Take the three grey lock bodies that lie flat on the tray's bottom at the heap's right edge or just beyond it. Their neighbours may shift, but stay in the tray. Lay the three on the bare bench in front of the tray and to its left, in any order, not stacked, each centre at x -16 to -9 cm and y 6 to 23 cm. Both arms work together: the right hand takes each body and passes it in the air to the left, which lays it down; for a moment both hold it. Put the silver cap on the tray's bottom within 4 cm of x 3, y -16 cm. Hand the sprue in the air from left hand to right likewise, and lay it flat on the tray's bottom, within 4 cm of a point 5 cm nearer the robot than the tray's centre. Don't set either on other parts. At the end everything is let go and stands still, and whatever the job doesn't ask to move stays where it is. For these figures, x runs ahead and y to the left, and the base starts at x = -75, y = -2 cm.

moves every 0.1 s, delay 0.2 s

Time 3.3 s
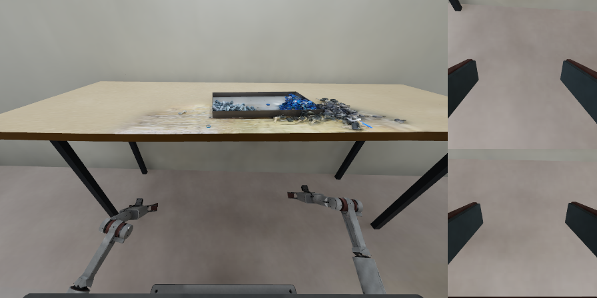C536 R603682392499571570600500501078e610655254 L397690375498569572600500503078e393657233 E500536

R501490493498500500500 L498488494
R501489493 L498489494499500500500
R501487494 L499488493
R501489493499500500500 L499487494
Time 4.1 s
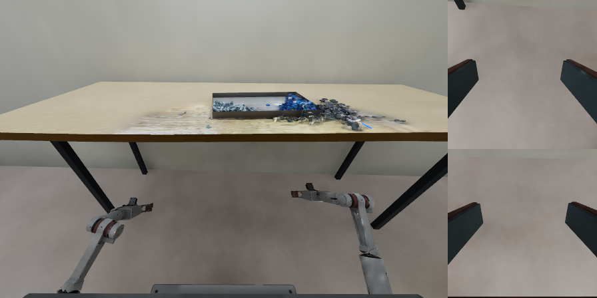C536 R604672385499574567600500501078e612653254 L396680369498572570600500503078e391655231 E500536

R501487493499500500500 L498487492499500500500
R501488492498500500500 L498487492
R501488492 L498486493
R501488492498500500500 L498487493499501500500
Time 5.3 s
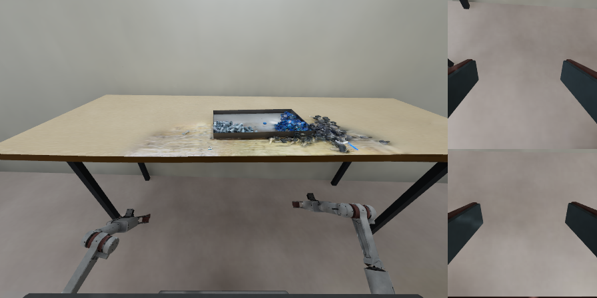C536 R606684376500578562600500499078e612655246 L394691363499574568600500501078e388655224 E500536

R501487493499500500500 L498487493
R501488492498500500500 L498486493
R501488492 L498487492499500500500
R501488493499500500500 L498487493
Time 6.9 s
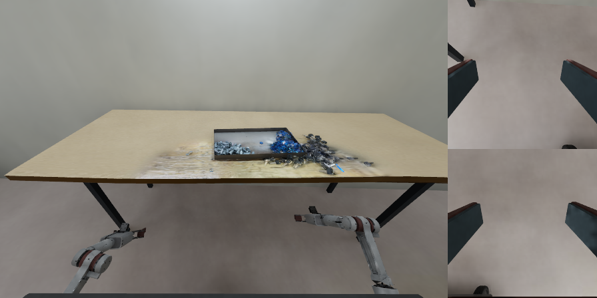C536 R607692357500584555600500499078e613652230 L391698345499577564600501501078e386648206 E500536

R501488492498500500500 L498486493
R501488492 L498487493499500499500
R501488493499500500500 L498487493
R501488492498500500500 L497486493
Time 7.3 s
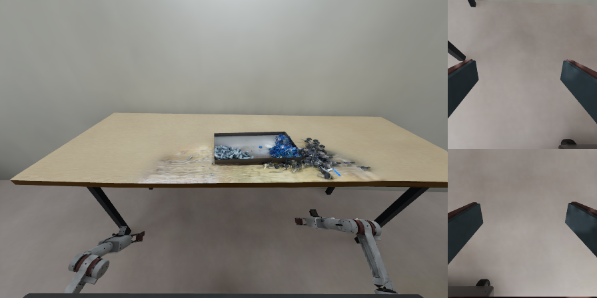C536 R610697361500585553600500499078e616655235 L392703349500577563600500500078e388650210 E500536

R501487492 L498487492499500500500
R501488493499500500500 L498487493
R501489492498500500500 L498487493499500500500
R501488492 L498487493
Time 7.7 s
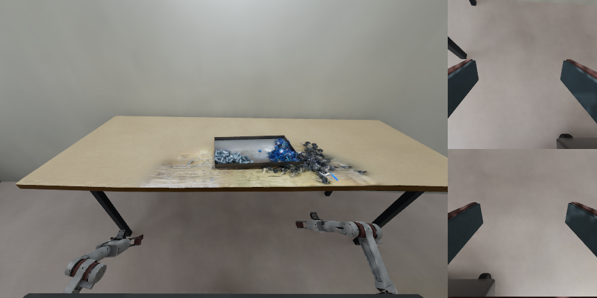C536 R603703354500586551600500498078e608658230 L383709344500578562600500500078e378652206 E500536

R501488492498500500500 L498487493
R501488492 L498487493499500500500
R501487494 L498487493
R501488493498500500500 L498486493
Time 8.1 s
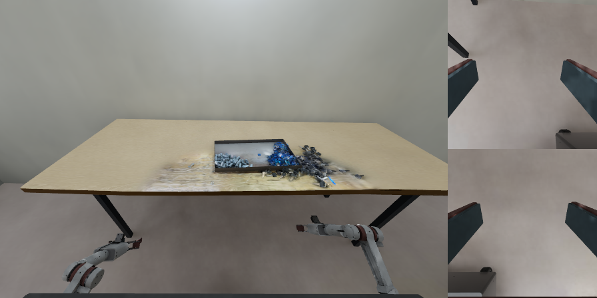C536 R608702352500587549600500500078e614655229 L387708339499579561600500501078e384648202 E500536

R500488493 L498487492499500500500
R500488493 L498487493e493479496
R501488492498499500500 L498486494e493479496
R501488493 L499487493499500500500
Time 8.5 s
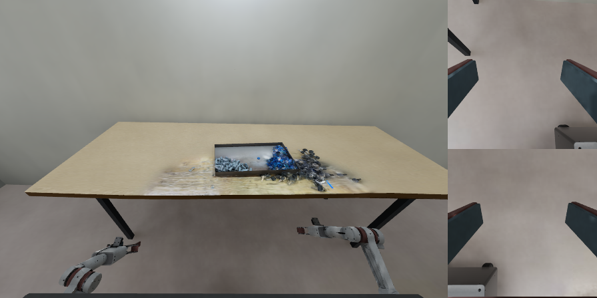C536 R606706347500588548600500499078e613656225 L385711334499580560600500501078e381648198 E500536

R501487495499500500500 L499487493498501500500
R500488495498500500500 L498486493
R500488496 L497486493
R500487496498500500500 L498487493499501500500
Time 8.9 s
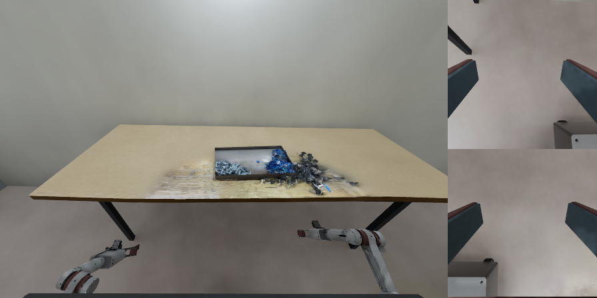C537 R608708339500589545600501500078e615656217 L386713326500581559600500499078e380647190 E500536

R500488495 L498487494
R500487496498500500500 L497486494500501500500
R500488495 L498487493499501500500
R500488497 L498488494
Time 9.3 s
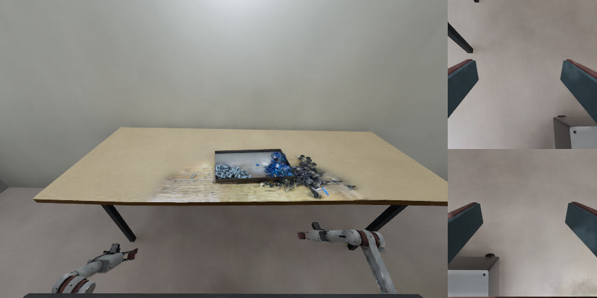C536 R605705344499590543600501500078e611652225 L381710330501581558600500498078e375641196 E500536

R500488497498500500500 L497487497500506500500
R500487497497500500500 L497486499499511501500e458472504
R499486499 L494485499499511501500
R499489499499500500500 L496488500500508500500
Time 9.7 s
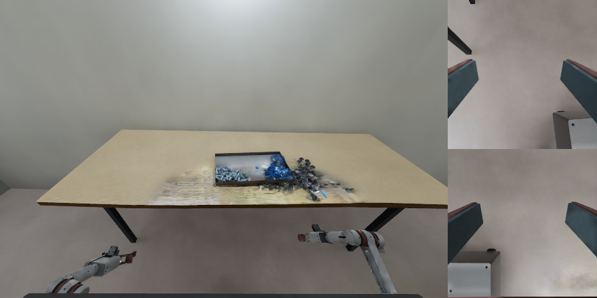C535 R607708349498592540600501502078e615654232 L382712332504582557600501491078e366636200 E500536

R500491499498500500495 L496491499499511502500e403437540
R499489500498500500495 L495489500499517503500e422439542
R499491501 L495491499499513502500
R499491501499501500500 L495491501499511501500
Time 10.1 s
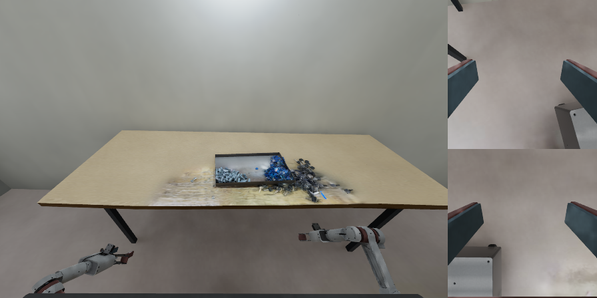C536 R603710340499593537600501501076e611658226 L378713326513582556597500476078e333624204 E500536

R499488499498501500500 L495488502499515501500
R499490501 L495491502499511501500
R500491501499500500500 L495492501499511501500
R499489500498500500500 L496488502500515501500
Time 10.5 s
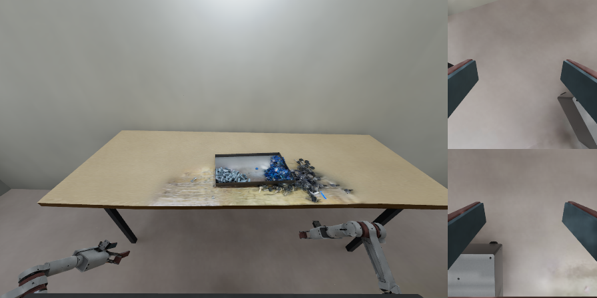C536 R603706340499594535600501500074e611658230 L376708327524583551590501456078e315603218 E500536

R499492502 L495491502500511501500
R499491502499500500495 L495492501499511501500e486455539
R499488501498500500495 L495489501499515501500
R500491502 L496493499499512502500
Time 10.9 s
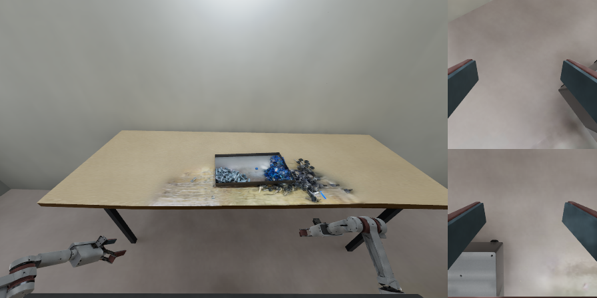C536 R602702340499595532600501501073e612658233 L375704327533583545580500441078e308587231 E500536

R499491502498500500500 L498495497499511501500
R499488501 L497489500499513500500
R499489503499500499500 L498488503499512500500
R499490502498500499500 L499485505500511499500
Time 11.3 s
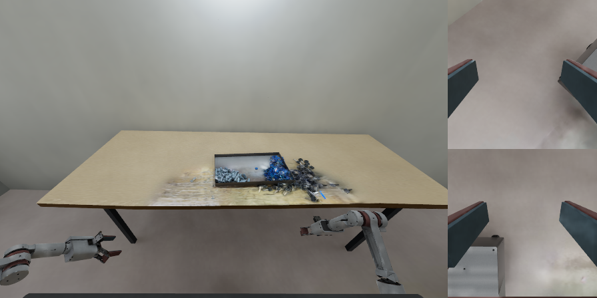C536 R602699340499595530600501501070e612658238 L374701327538584539569502428078e306576240 E500536

R498487502498500500500 L497483506501511499500
R498487502498500500500 L497484506500511499500
R499487502498500500494 L497485506500509499500
R499486502498500500494 L497484506501509499500
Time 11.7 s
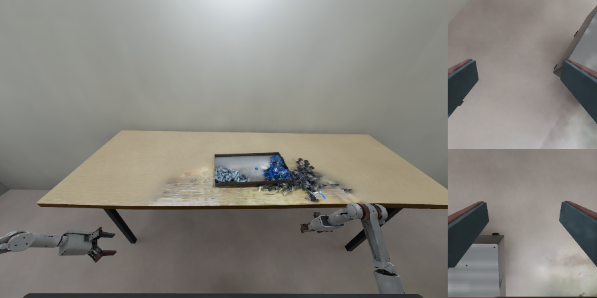C536 R601693340499596526600500501070e612658244 L372696327546584528552500415078e306575241 E500536

R498486502498500500495 L498484505501509499500
R498488502 L498486505500508499500
R499488502498500500495 L498486504500506499491
R499487501497500500495 L498485504501505499491
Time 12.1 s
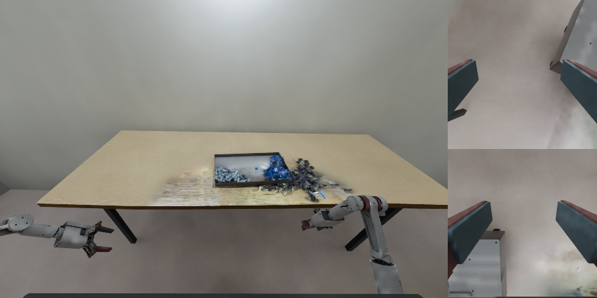C536 R600689341499597524600501501064e612657250 L371691328550584523541500409078e306574242 E500536

R498485503 L499485504501506499493
R498486502498500500500 L499485504500506499500
R499486502 L499485504501505499500
R498486502498500500500 L499485504501505499500
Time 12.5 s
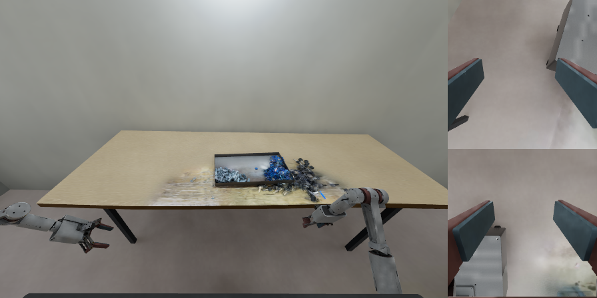C536 R600683341499598520600501501060e612656256 L371685329553583518532499405069e306573243 E500536

R499492501 L500491502500503499500
R499491502499501500494 L500491503501502499490
R499488501498501500494 L500487502501503498490
R499486502498500500500 L500485503500504498493
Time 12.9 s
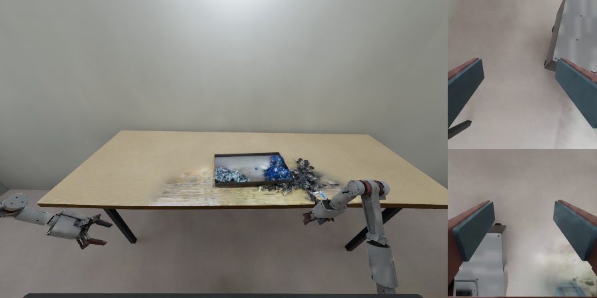C536 R600678341500598518600500501059e612654263 L371681329555582515526499403068e306572244 E500536

R498486502498500500500 L500485504500504498500
R498486502498500500500 L500485503501503498500
R498487502498500500500 L500485503501503499500
R498486502498500500500 L500485504501503499500
